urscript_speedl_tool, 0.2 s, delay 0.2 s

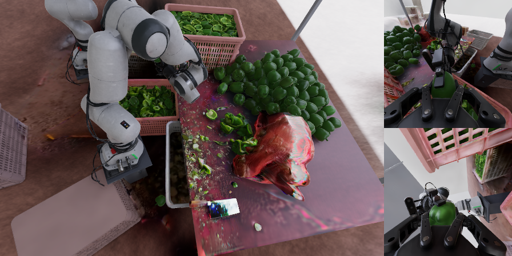R -148 692 834, -66 -16 73, -30 95 -7, 62. L -136 697 820, 52 64 -57, -74 0 -67, 60. Camera 1302, 8 88 47, 100 -9 0

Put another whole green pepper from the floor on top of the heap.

speedl(in_tool([-0.002, 0.001, -0.001, 0.00, 0.00, 0.00]), a=5) # right
rq_move(193) # right
speedl(in_tool([-0.007, 0.001, 0.001, -0.01, -0.01, 0.00]), a=5) # left
rq_move(176) # left
